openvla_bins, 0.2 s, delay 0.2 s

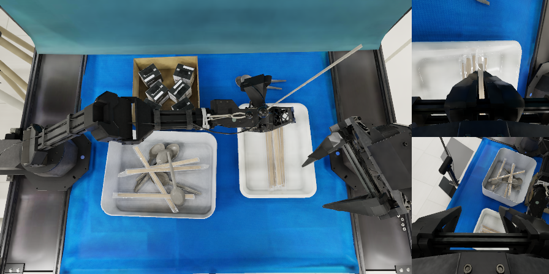R 195 79 452, -67 44 59, -38 -89 24, 70. L 213 -51 831, 50 -4 86, 85 -15 -50, 7. Camera 832, -1 -26 -96

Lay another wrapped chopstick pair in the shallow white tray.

128 128 128 128 128 128 253 128 128 128 128 128 128 93
